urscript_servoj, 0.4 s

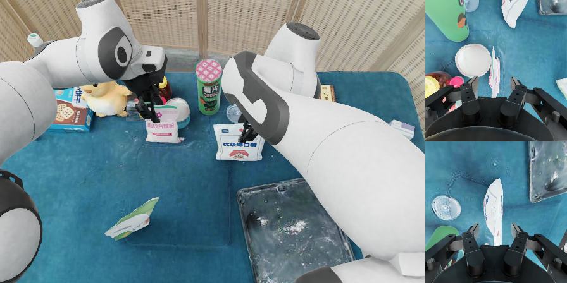R joints 19 28 -7 -102 23 117 43, 577 -54 135, -23 24 -94, -97 -6 23, 60. L joints 16 33 -19 -96 -7 114 42, 614 195 131, -24 -27 -93, -96 -6 26, 60. Camera 248 -1 872, 36 3 -93, 10 -100 0
servoj([0.3334, 0.4829, -0.1245, -1.7874, 0.3971, 2.0488, 0.7573]) # right
rq_move(74) # right
servoj([0.2797, 0.5786, -0.3237, -1.6813, -0.1145, 1.9866, 0.7374]) # left
rq_move(75) # left

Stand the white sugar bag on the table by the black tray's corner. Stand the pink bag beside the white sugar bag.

servoj([0.3358, 0.4987, -0.1181, -1.7978, 0.4033, 2.0756, 0.7512]) # right
rq_move(86) # right
servoj([0.2779, 0.5859, -0.3243, -1.7075, -0.1159, 2.0216, 0.7412]) # left
rq_move(86) # left
